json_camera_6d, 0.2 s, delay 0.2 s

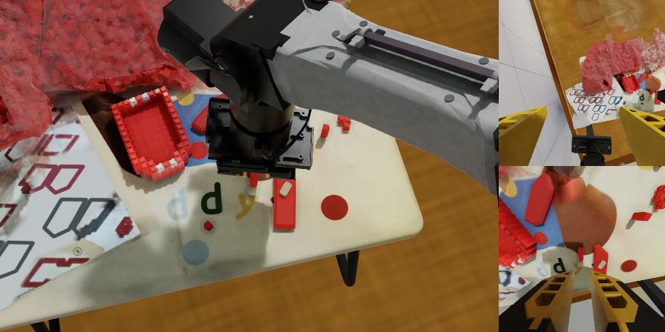R 8 0 707, -3 39 92, 100 8 -1, 19. L -361 -100 460, -4 -10 99, 100 -2 4, 94. Camera 703, 1 -39 -92
{"right": {"position": [0.008, 0.000, 0.707], "rotation": [0.081, -0.919, 0.387, 0.996, 0.085, -0.007], "gripper": 0.019}, "left": {"position": [-0.361, -0.100, 0.460], "rotation": [-0.013, -0.995, -0.102, 0.999, -0.017, 0.035], "gripper": 0.094}}

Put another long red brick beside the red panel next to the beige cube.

{"right": {"position": [0.072, -0.089, 0.730], "rotation": [0.444, -0.827, 0.345, 0.892, 0.444, -0.084], "gripper": 0.020}, "left": {"position": [-0.361, -0.101, 0.460], "rotation": [-0.013, -0.995, -0.103, 0.999, -0.017, 0.035], "gripper": 0.094}}
